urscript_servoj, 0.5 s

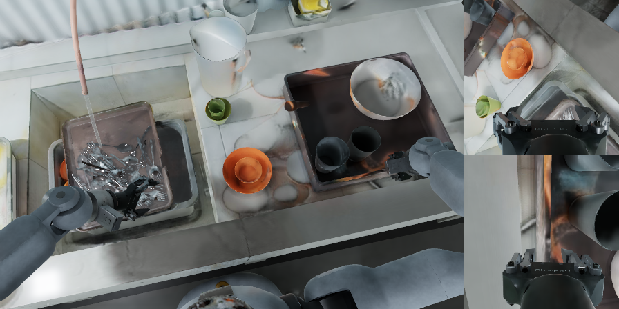R joints -79 -25 -6 91 17 4 -31, 323 -674 122, 22 -16 -96, 97 -8 23, 45. L joints 117 25 -68 -120 -19 -6 40, 408 119 249, 19 -54 -82, -62 58 -53, 90. Camera 75 -30 1253, 37 -10 -92, -27 -96 0
servoj([-1.3764, -0.4315, -0.0967, 1.5835, 0.3011, 0.0703, -0.5394]) # right
rq_move(141) # right
servoj([2.0355, 0.4364, -1.1891, -2.0950, -0.3278, -0.1005, 0.6918]) # left
rq_move(29) # left

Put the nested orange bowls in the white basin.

servoj([-1.3040, -0.5253, -0.1584, 1.6299, 0.3535, 0.1043, -0.5512]) # right
rq_move(139) # right
rq_move(28) # left
